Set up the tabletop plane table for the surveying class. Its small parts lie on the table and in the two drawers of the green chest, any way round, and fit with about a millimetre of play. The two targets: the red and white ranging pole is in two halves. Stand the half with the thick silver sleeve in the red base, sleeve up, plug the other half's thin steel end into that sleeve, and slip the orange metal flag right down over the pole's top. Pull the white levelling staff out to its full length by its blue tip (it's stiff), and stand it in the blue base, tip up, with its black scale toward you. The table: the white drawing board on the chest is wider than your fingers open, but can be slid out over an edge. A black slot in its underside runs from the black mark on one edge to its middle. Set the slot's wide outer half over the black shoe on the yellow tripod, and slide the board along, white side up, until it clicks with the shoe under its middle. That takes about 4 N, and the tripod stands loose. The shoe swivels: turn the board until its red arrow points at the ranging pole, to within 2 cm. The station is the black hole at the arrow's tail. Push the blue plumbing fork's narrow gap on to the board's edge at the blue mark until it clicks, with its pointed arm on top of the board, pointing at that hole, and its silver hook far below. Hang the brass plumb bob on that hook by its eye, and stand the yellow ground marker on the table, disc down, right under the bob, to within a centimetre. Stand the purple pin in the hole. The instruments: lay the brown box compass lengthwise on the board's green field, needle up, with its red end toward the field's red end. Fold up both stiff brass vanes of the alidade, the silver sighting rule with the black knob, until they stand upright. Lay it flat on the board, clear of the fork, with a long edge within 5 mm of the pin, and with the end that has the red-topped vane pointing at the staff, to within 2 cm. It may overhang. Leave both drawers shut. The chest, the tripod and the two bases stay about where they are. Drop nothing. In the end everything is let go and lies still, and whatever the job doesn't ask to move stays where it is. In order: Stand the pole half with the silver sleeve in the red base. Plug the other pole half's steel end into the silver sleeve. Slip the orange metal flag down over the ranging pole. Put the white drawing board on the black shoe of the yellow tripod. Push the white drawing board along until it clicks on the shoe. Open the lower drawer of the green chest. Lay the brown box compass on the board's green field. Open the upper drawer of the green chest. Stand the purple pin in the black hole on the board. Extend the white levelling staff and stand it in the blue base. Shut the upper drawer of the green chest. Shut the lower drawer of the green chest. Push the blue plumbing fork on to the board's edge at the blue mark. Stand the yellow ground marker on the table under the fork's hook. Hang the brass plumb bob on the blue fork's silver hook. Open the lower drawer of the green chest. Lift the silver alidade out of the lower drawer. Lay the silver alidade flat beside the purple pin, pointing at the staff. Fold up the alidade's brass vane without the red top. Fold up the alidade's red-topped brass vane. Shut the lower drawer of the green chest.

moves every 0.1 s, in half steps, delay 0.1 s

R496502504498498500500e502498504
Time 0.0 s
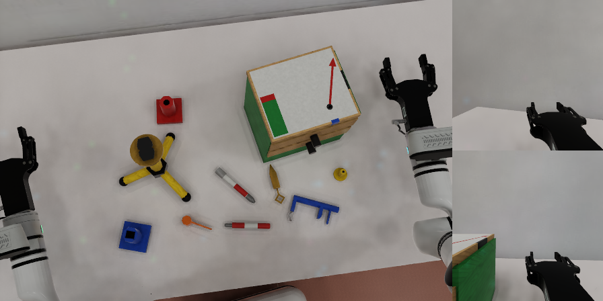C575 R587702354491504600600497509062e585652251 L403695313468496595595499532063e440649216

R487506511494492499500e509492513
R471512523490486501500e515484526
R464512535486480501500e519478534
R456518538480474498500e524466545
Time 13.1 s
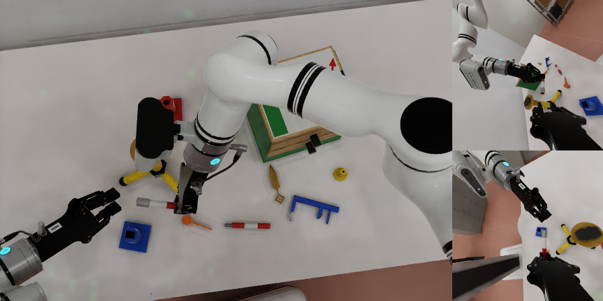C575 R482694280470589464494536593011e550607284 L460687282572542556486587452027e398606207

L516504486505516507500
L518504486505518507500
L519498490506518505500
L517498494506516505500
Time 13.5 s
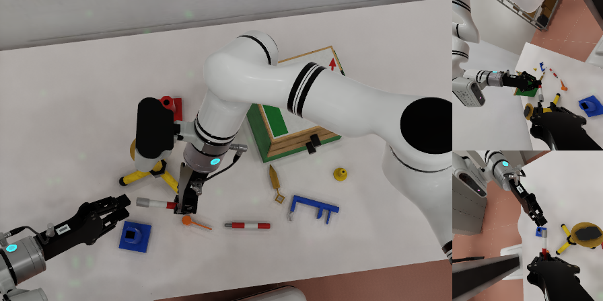C575 R482694280470589464494536593011e550607284 L463687280576543548477588457027e398606209

L511500495504510504500e500508496
L511500495504508502500e501510492
L511504487502510504500
L513502489504512504500
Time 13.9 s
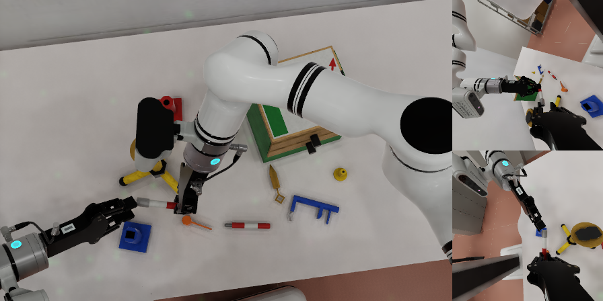C575 R482694280470589464494536593011e550607284 L465687278578544544472588461027e398607210

L511498495504510502500
L506500497
hold
hold
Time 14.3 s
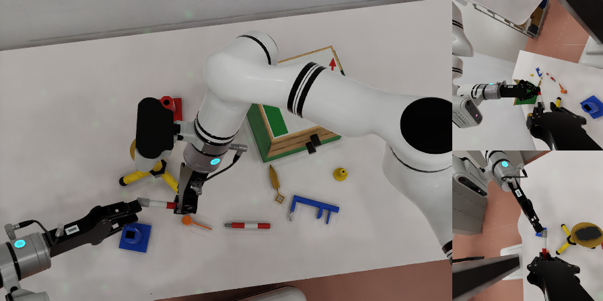C575 R482694280470589464494536593011e550607284 L466687278579545541469588464027e398607211

hold
L510504501
L517506506
L527508509500502498500
L529508511
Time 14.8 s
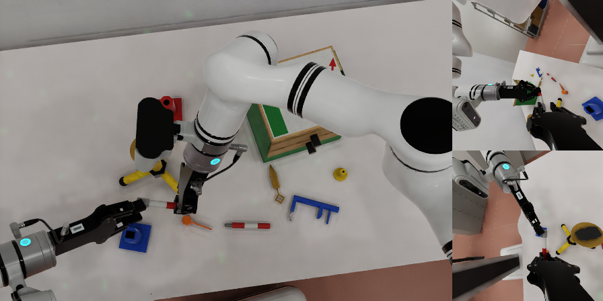C575 R482694280470589464494536593011e550607284 L470688279580544541470588464027e399608212

L521506508
L516506506e506520499
L516508506500502498500e506522497
L512508501
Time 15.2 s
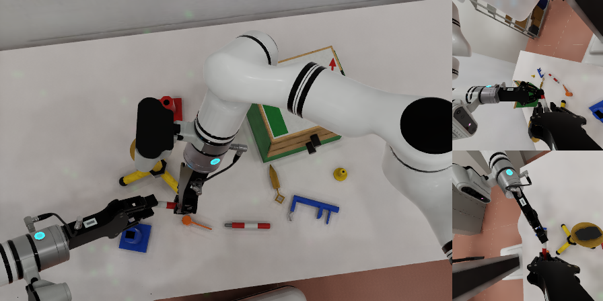C575 R482694280470589464494536593011e550607284 L473689280581544540470588465027e400611213

L510506505
L511504507
L509506507
L509506507
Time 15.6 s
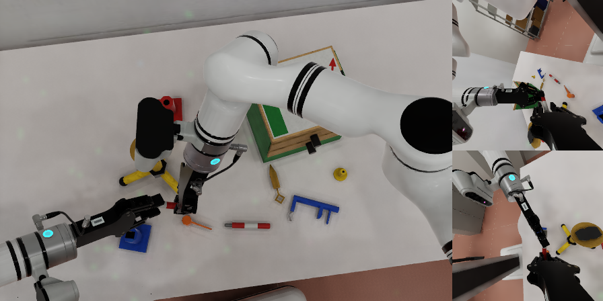C575 R482694280470589464494536593011e550607284 L476690281581543540470589465027e401613214

L509506507
L504504504
hold
hold
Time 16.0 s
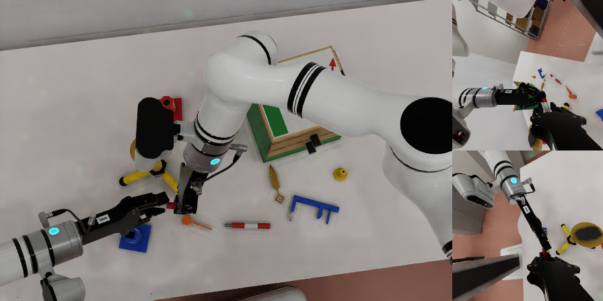C575 R482694280470589464494536593011e550607284 L477691282581543540470589465027e402614215

hold
L498502500500498500473
L498502500500498500473
L500500500500500500486
L500500500500500500489
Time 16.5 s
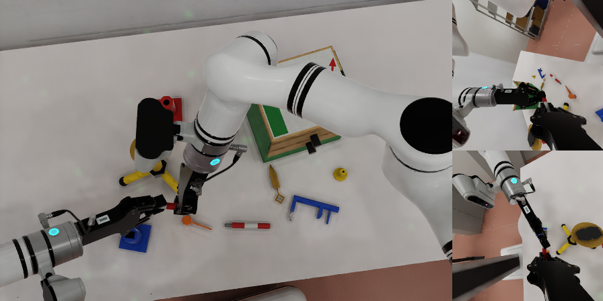C575 R482694280470589464494536593011e550607284 L477691282581543540471589464013e402614214

L500500500500500500489
L500500500500500500489
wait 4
R500500500500500500514
R500500500500500500511
R500500500500500500508
hold
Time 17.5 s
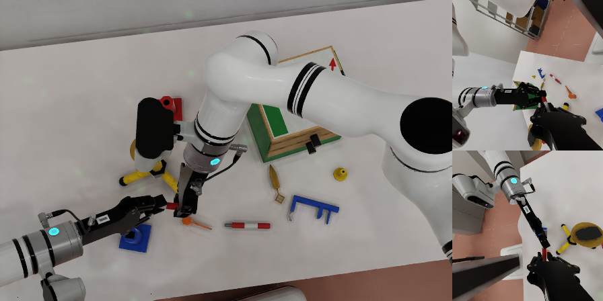C575 R482694280470589464494536593020e550607284 L477691282581543540470589464013e402614214

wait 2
R504490504
R507480509
R511466513
R515460514
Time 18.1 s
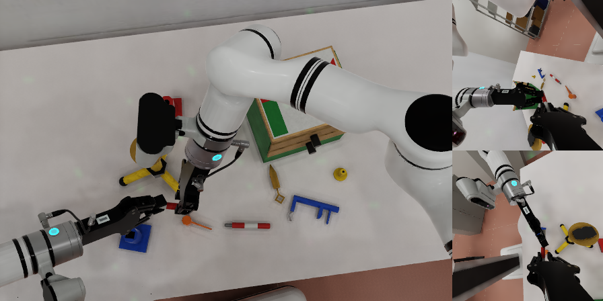C575 R483690281470589464494536593020e553605285 L477691282581543540470589464013e401613214

R528464519502508498500 L505498511503498510490
R542472522505514494500 L510494519506494519490
R559486528511522493500 L515488528507492525490
R569494531515528491500 L515490534509490531490
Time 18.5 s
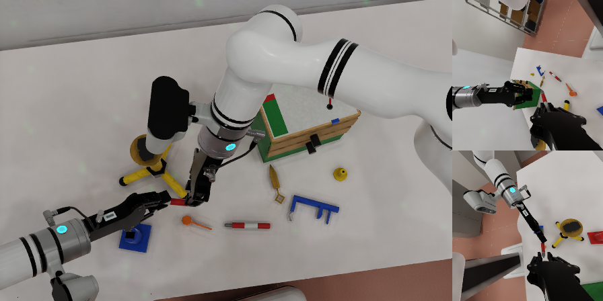C575 R490684285470591470505533594020e561600288 L479690285574551545462586466013e400610215

R554496524511518493500 L511490525508494523490
R552496525511520495500 L509490525506496523490
R562496524511526493500 L511494531507492531490
R554498522509518495500 L513486528508496523490
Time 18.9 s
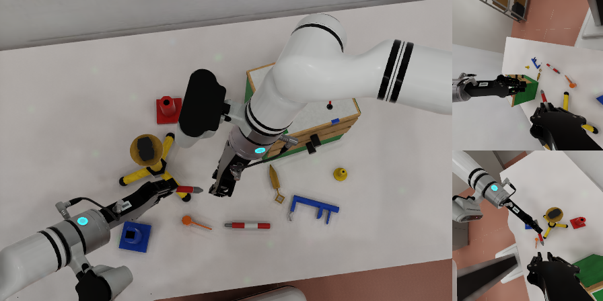C575 R502684289471594482523525594020e575593289 L481689291560562551447578467012e401603222

R550494523510520497500 L513488528506496523490
R562496522513528495500 L511492533507494531490
R554498520511520495500 L519484528508498521490
R552496521510520497500 L515490528504498521490
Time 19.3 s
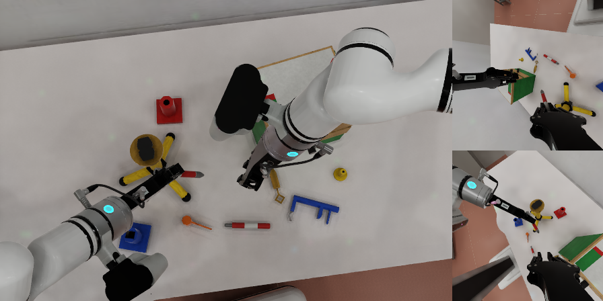C575 R512683293471596494538517591020e586587287 L483687297547569556435570469012e407596234

R562494522512526497500 L511498531503496530490
R554496520510518497500 L519488528504500522490
R550496521510520499500 L520492524502500522490e544498543
R562496522512528499500 L509498531501498530490e557504548
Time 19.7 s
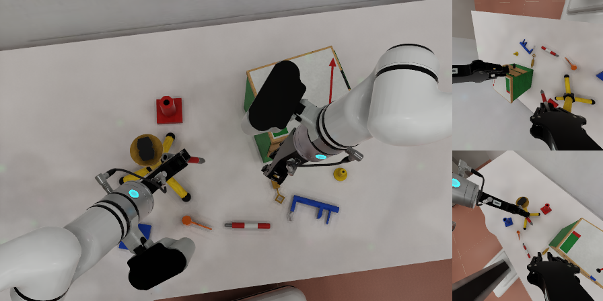C575 R522681297472596505553511584020e594581284 L484687303531575558424556468012e417591246

R554498518510520499500 L512502519500496520490
R550494519510518501500 L512500523500500522490
R562496520512526501500 L505504531499500530490
R555498516510520499500 L509498529500500522490e549508527
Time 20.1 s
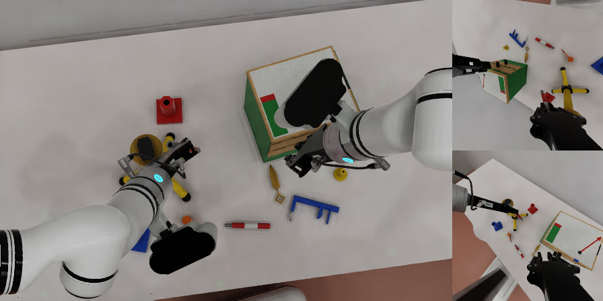C575 R533681301474595518567505574020e602576279 L484687309515580558415540466012e428591254

R550496517510518501500 L509502525498502522490e546520521
R560494522512526503500 L493514527495496530490
R555498514508520501500 L502504522498498522490
R553498513510520503500 L508506523496502522490
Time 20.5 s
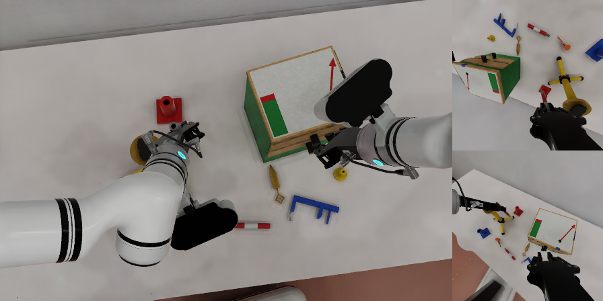C575 R543679305476593528577501564020e609573273 L485688314501582557410525465013e440592259

R562496520514526505500 L493512533493502531490e559528514
R553498513510518501500 L501506526494502521490e540536506
R553498513510518503500 L494520516490500521490
R562496518513526507500 L483522528489502529490
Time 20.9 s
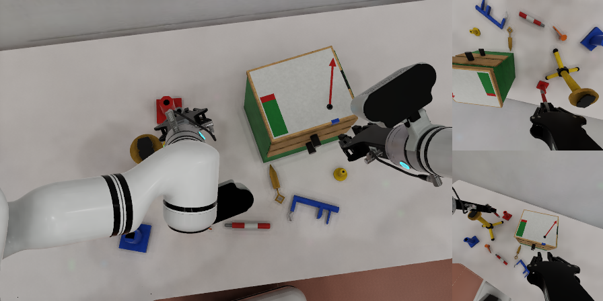C575 R553678309477589540586500550020e615573267 L482690321486584553406505466013e450595261

R555500512508520503500 L496512524494504519490
R542502506506512503500 L491520525493506507490e512532497
R535498510508514505500 L475530544494508503490e496540496
R536502506506512503500 L468530541496502502490
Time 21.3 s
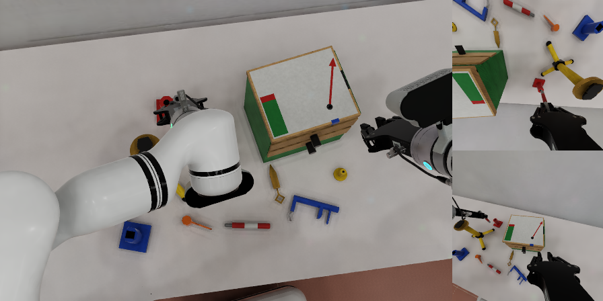C575 R563677312480585548592500539020e620573261 L478693329479584550405494471013e456600261

R518502500 L479528528494504495490
R506502497 L483528524497506492490
L475524524499502492490
L480520520499502494490
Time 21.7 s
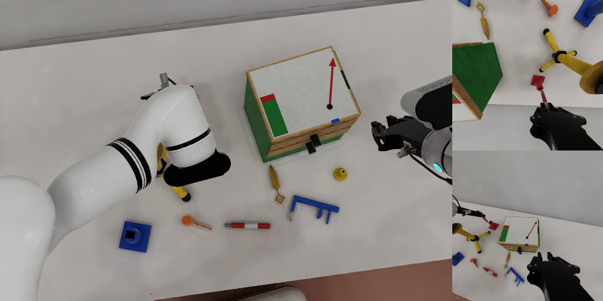C575 R565678313481585550593499537020e622574259 L474698335484586549403496475013e454604261

L486516517499502494490
L491514511499502494490
L495510506
L498510504
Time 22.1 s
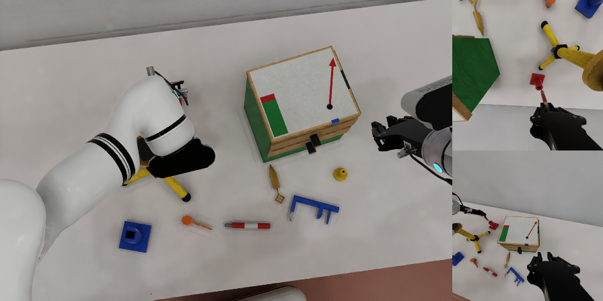C575 R565678312481585550593500537020e622574259 L471701338487586549403499476013e452606260

L500512504498502498490
L502516502
L500516502
L502512500
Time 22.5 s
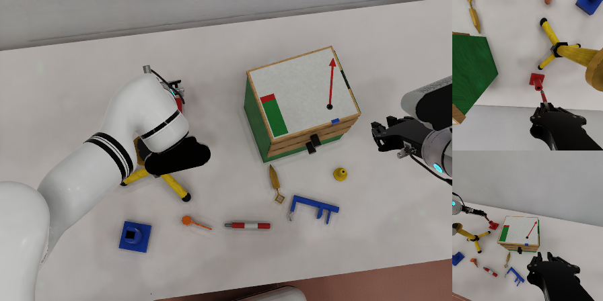C575 R565678312481585550593500536020e622574259 L470703339488587548403499477013e453608260

L502506500
hold
L504502500
L504502500
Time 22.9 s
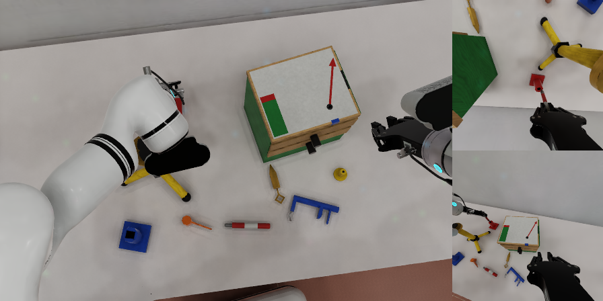C575 R565678312481585550593500536020e622574259 L470704339488587548403499477013e453608259

L504502498
L504502498
L504502498
L504502498
hold
L506498499498500496490
L510494497496500496490
L506492499494500495490
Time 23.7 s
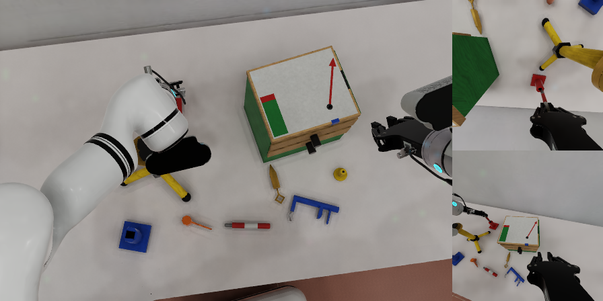C575 R565678312481585550593500536020e622574259 L472704338490588547403501478013e453608260

L502488502494500497490
L498492504
L496496502
L496498500
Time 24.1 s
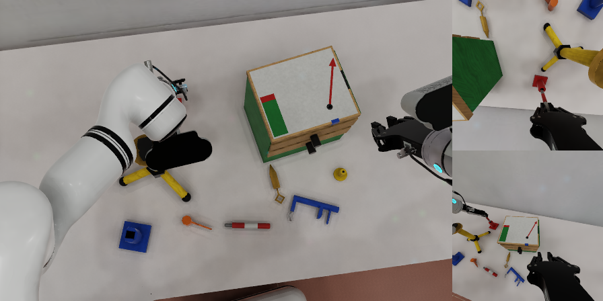C575 R565678312481585550593500536020e622574259 L473703338492589545403502478013e454608260

L496498502
L492498503
L494498501
hold
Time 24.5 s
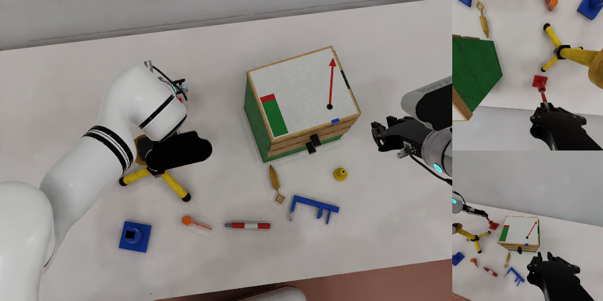C575 R565678312481585550593500536020e622574259 L473703338492589545403502477013e454608260

hold
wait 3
L498502502
L496502502
L498506502
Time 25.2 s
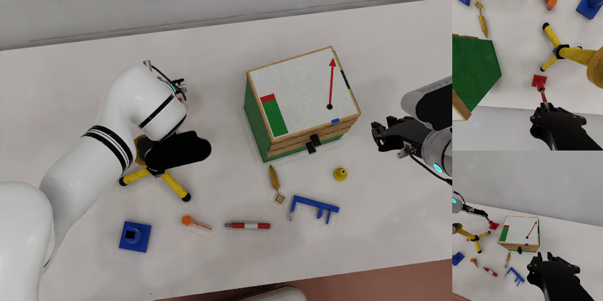C575 R565678312481585550593500536020e622574259 L472703339491589545403501477013e454608260

L502510500
L502512498
L504512498
L502512498
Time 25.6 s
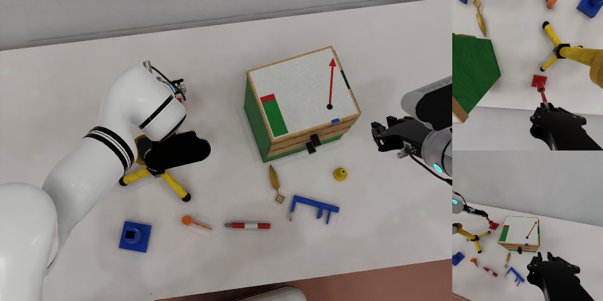C575 R565678312481585550593500536020e622574259 L471704339491589545403501478013e455609259

L504514498
L502516498
L502516498
L502514498
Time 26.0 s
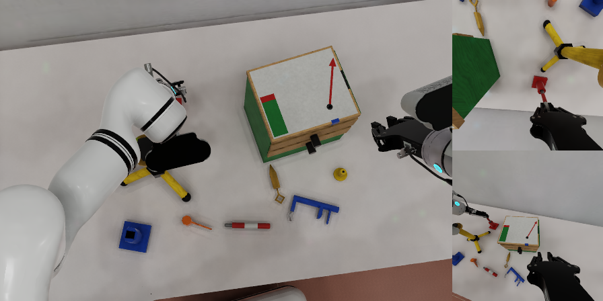C575 R565678312481585550593500536020e622574259 L472706339491589545403502478013e456610259

L500514498
L500516498
L500514498
L500512498
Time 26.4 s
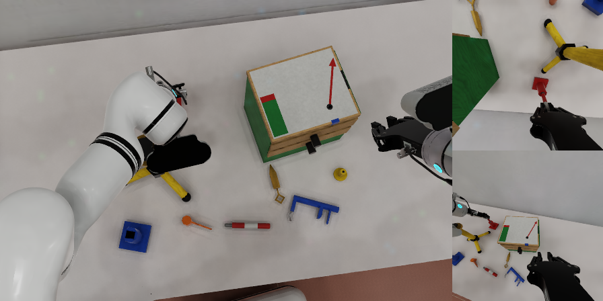C575 R565678312481585550593500536020e622574259 L472709339491589545403502478013e458612259

L500512498
L500510498
L500508498
L500506498
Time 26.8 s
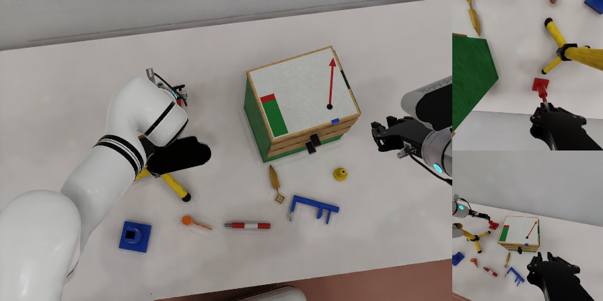C575 R565678312481585550593500536020e622574259 L472710339491589545403502478013e459613258

L500504498
L500500500
hold
hold
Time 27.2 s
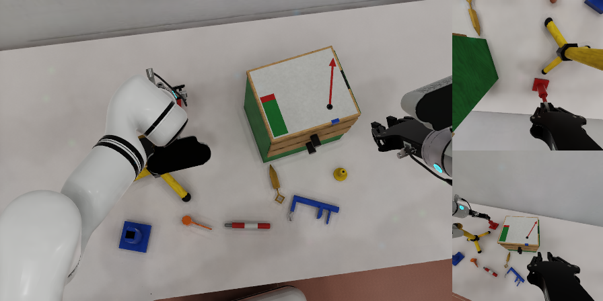C575 R565678312481585550593500536020e622574259 L472710339491589545403502478013e459613258

hold
R500500500500500500505 L500500500500500500514
R500500500500500500505 L500500500500500500511
L500500500500500500508
hold
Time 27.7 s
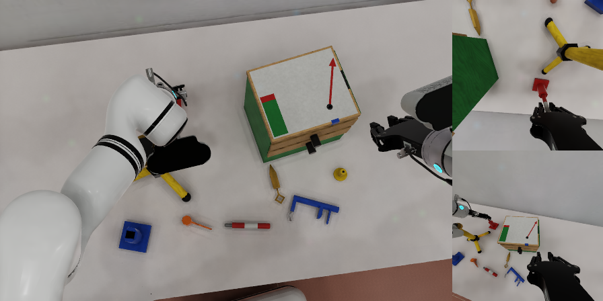C575 R565678312481585550593500536025e622574259 L472710339491589545403502478022e458613258

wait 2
R487512491498492502500 L503492490
R474524481498482504500 L504484482
R463538472499474508500 L500476476
R457546465499468510500 L497472474
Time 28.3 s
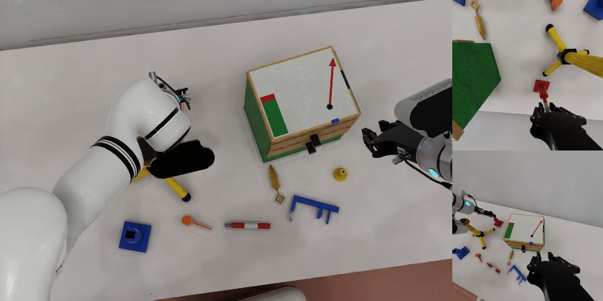C575 R560681310472584547588502548025e623577259 L474708335492589545403502477022e454610259

R473536471497480506500 L496480481
R470532475499480508500 L482478480502494498500
R459540472501470510500 L473472467503484492500
R473534473499480506500 L474478477502490496500
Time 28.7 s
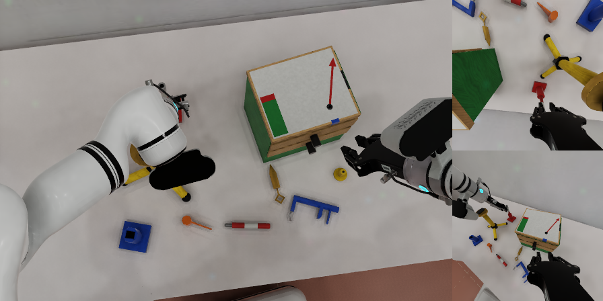C575 R552689304459582540576507564025e625584259 L473703329492589545404506472022e446605259

R470532475501480508500 L460476478503484494500
R461538470503472510500 L456472463503474486500
R471532473499480508500 L456476473503480490500e440494480
R467532472501480508500 L453476473505480490500e440494476
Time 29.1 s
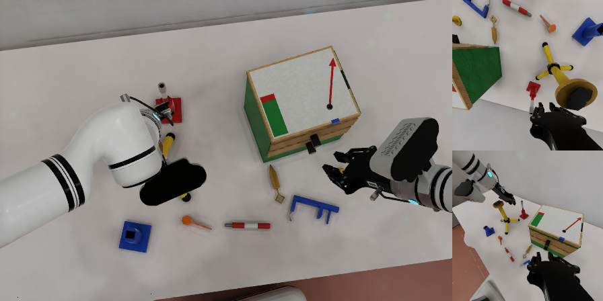C575 R546695298449579534565510575025e626593259 L466697324492588546409513460022e435601256

R459540472505472511500 L452474459506472484500
R469534473503480510500 L459480470503480490500
R467532472503480510500 L457478471503480490500
R457540467507474513500 L458474459504474484500
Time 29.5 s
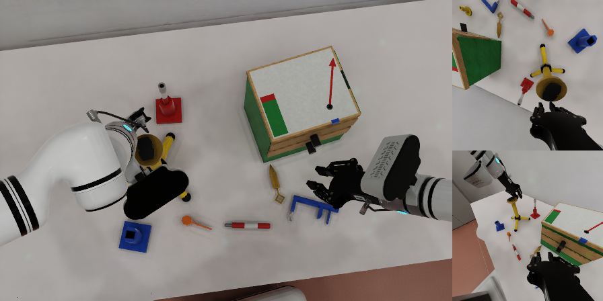C575 R539701294438574528550510586025e626602259 L459693317493588547419523446022e424599251

R468532475503480508500 L461482470503482492500
R467532472503482510500 L459480470503480490500
R457538471509474515500 L460474458504472484500
R467530472505482513500 L461484468503480490500
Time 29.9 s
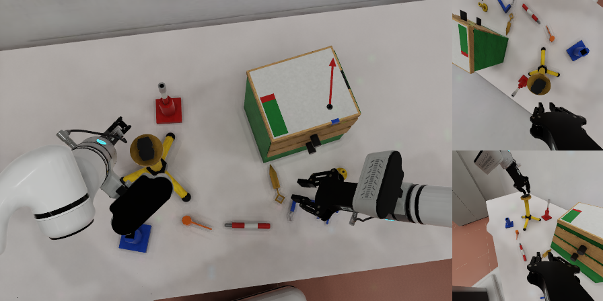C575 R532708288428567519534509594025e624612258 L452688310494587548432532434022e415597244

R464528474505482513500 L463486468503480490500
R457538469509474515500 L460478458504472484500
R466530474505482511500 L465486468503482490500
R463528472507482513500 L463488468503482490500
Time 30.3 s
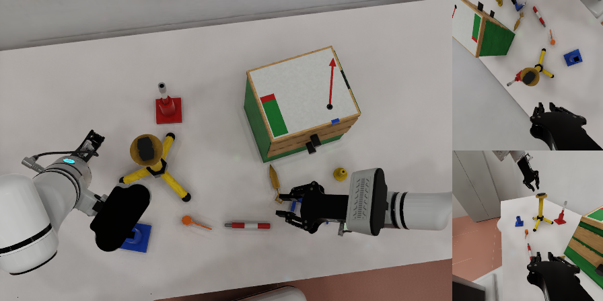C575 R525714283421560512520507598025e619624257 L445685303493587550445538426022e408595236

R455538467510476517500 L464482458504474482500
R465532472505484513500 L467488468501480490500
R468520479505488513500 L463490466501478490500e476478457
R470522481509486513500 L464484456504472482500
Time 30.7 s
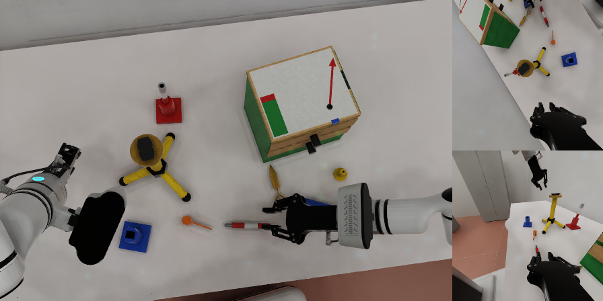C575 R519720278415552504506501600025e613633256 L439681296494586550463545419022e402592226

R480518484503490506500 L453484449504468480500
R487504491 L453488451504470482500
L467494466501482490500
L475496473501484490500
